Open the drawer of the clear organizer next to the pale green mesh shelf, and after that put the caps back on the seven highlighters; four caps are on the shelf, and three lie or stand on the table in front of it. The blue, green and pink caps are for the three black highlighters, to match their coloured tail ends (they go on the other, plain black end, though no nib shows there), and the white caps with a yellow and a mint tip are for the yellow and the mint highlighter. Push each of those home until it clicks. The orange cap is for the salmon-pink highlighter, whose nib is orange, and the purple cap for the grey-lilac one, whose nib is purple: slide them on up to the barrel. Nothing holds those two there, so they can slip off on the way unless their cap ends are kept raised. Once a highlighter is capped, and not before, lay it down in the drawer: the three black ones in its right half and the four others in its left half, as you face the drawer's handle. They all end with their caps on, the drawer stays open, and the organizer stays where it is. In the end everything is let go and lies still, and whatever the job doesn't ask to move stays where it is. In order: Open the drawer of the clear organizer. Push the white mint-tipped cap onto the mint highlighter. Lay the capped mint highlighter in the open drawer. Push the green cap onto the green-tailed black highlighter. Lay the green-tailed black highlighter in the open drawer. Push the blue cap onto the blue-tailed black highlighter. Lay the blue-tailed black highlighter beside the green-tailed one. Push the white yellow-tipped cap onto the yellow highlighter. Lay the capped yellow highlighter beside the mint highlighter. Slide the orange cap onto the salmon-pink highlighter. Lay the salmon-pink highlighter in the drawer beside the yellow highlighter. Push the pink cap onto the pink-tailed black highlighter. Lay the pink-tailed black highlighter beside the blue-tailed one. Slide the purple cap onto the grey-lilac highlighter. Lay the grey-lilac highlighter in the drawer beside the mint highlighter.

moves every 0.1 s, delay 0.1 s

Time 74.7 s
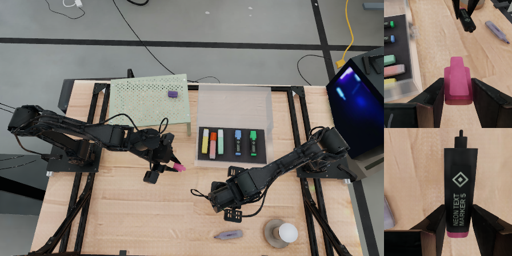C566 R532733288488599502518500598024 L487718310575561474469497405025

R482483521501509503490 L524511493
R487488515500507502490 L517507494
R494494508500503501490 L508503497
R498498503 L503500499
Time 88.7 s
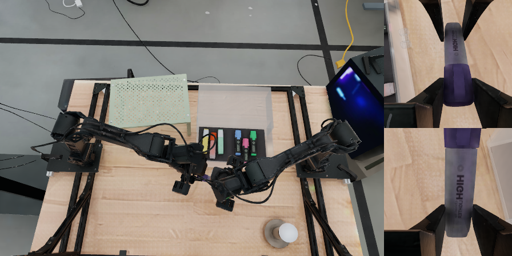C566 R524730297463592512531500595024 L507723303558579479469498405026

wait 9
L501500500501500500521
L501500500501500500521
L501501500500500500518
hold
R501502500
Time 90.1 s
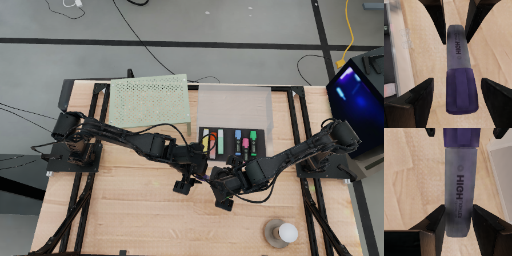C566 R523729297462592512531501595024 L507723303558579480469499405045

R501502500
hold
L487491502500500500534
L474483505500500500534
R506494515500509499490 L457472508500500500523
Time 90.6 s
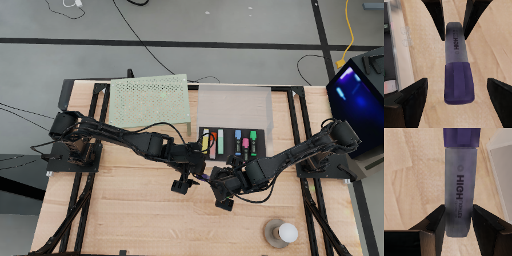C566 R524729297462592512531500595024 L504721304558579480469499405065

R510487529500518500490 L447466510500500500505
R514482540500530501490 L449467509
R515481543500537501490 L455471508
R515483543499541500490 L467479506
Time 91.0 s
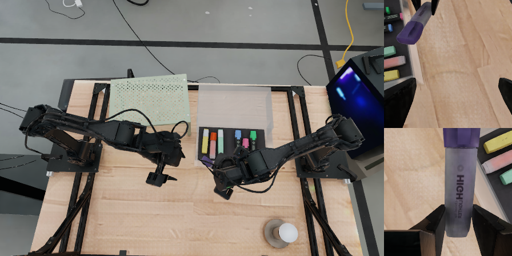C566 R527726306466592520551500586024 L488709307559579480469499405078

R515485541498541499490 L476486504
R514498538495539497490 L489494502
R513509536492538496490 L496498501
R510524525489535496490
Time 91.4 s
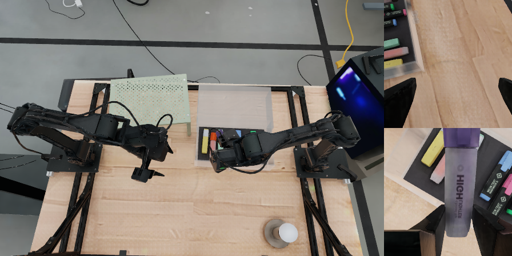C566 R533721324486593533592500539024 L478702309559578480469499405078

R506533514487533497490
R503540505486525498490
R501543500486520499490
R500541499488510500490
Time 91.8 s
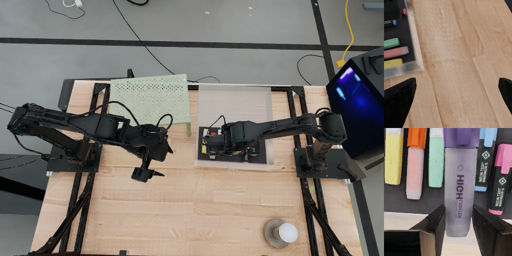C566 R535734330501598518600499498024 L478703309559579480469499405078

R500538499490503500490
R499531500493500501490
R500526500495500500490
R500520500
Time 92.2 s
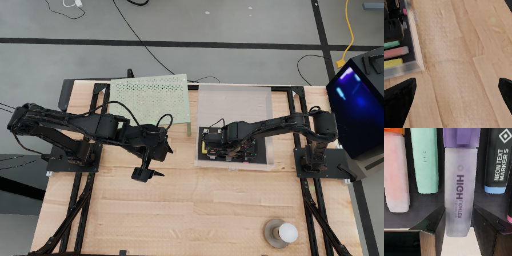C566 R535748330502600506600499492024 L477703309559579480469499405078

R500516500
R499508500
R500503500
hold
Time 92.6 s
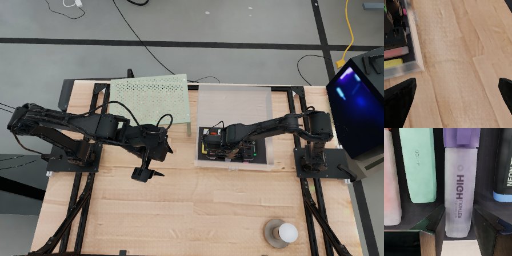C566 R535754329502600504600498492024 L478703309559579480469499405078

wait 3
R499499500501499501514
R500499500500500501510
R500485500500500500508
R500471499
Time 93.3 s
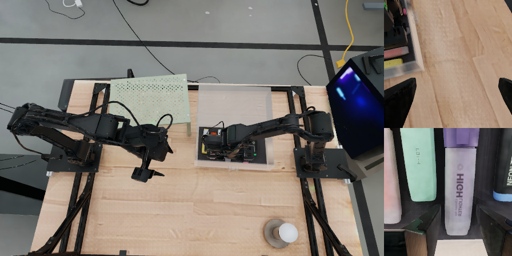C566 R535753329501600504600499492033 L477703309559579480469499405078

R500451498505500500540
R503440498510500500540
R504441498514500500534
R505448498515500500514
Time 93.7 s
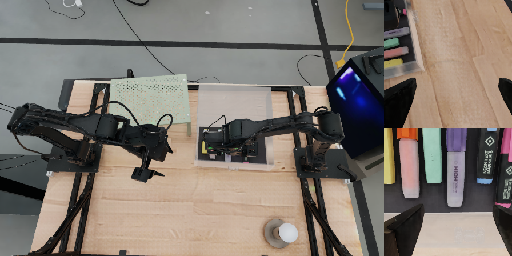C566 R535733329502599513600499493070 L478703309559579480469499405078

R505464497510500499505
R504474497506500500500
R503487499
R501496500
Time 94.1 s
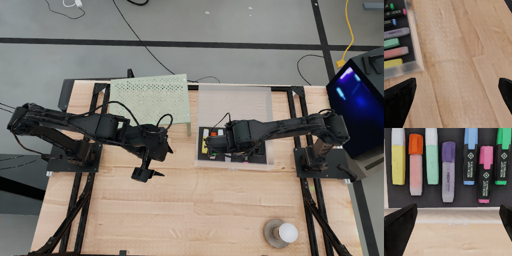C566 R537720328503597526600499493078 L478703309559579480469499405078

hold
hold
hold
hold
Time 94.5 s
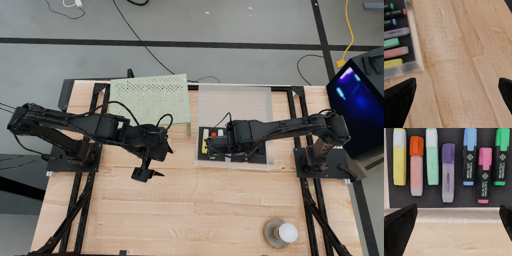C566 R537719328503596526600499493078 L477703309559579480469499405078

hold
hold
hold
hold
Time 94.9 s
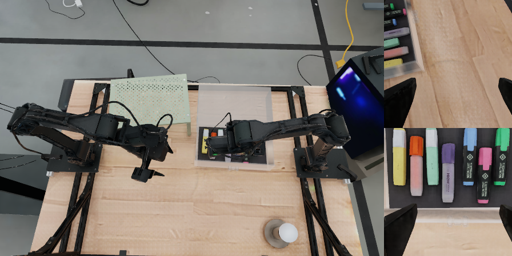C566 R537720328503596526600499493078 L477703309559579480469499405078

hold
hold
hold
hold
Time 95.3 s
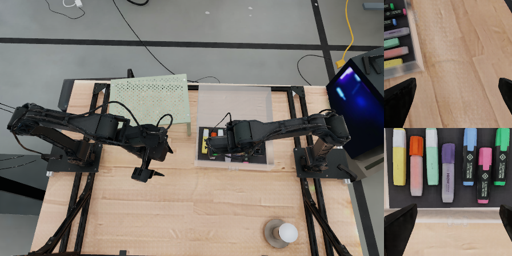C566 R537720328503596526600499493078 L478703309559579480469499405078

hold
hold
hold
hold
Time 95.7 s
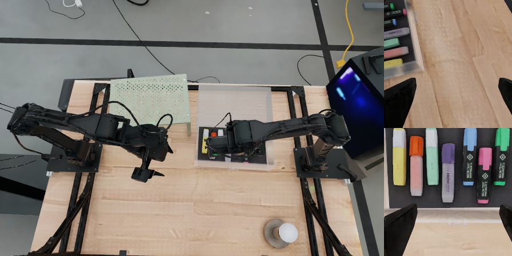C566 R537720328503596526600499493078 L478703309559579480469499405078

done
